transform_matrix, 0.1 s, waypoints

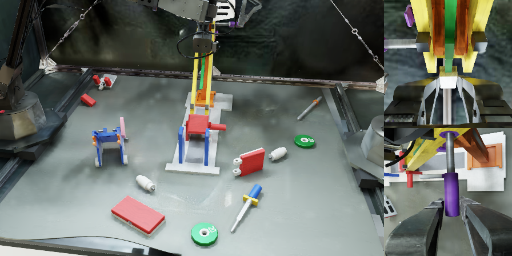R 269 -92 255, -35 50 -79, 92 2 -39, 14. L 300 1 297, 97 2 -23, -2 100 0, 21. Camera -745 -87 587, 82 11 -56, 13 -99 0
right matrix: 0.181 0.919 -0.349 0.269 0.866 0.020 0.500 -0.092 0.467 -0.393 -0.792 0.255; gripper: 0.014
left matrix: -0.235 -0.022 0.972 0.300 -0.008 1.000 0.021 0.001 -0.972 -0.003 -0.235 0.297; gripper: 0.021

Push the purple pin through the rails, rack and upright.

right matrix: 0.183 0.919 -0.350 0.269 0.867 0.018 0.498 -0.087 0.464 -0.395 -0.793 0.255; gripper: 0.006
left matrix: -0.240 -0.011 0.971 0.300 -0.014 1.000 0.008 0.000 -0.971 -0.012 -0.240 0.295; gripper: 0.000
